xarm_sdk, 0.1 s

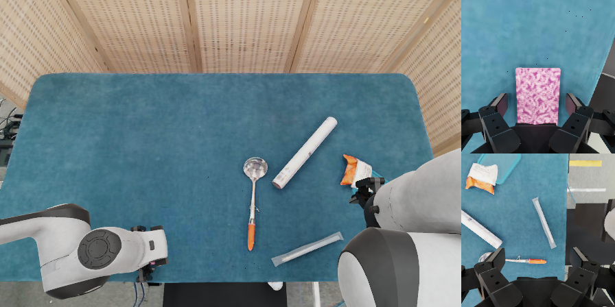R 329 -243 322, 1 -1 -100, -100 -5 -1, 85. L 260 233 17, 1 0 -100, -96 -29 -1, 76. Camera 243 -3 873, 37 2 -93, 6 -100 0
right.set_servo_cartesian([329.3, -242.9, 322.5, -179.5, -0.6, -87.4])
right.set_gripper_position(850)
left.set_servo_cartesian([259.5, 232.6, 16.8, -179.5, 0.1, -72.9])
left.set_gripper_position(758)

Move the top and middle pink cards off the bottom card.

left.set_servo_cartesian([257.5, 233.7, 17.0, -179.9, 0.5, -73.3])
left.set_gripper_position(760)
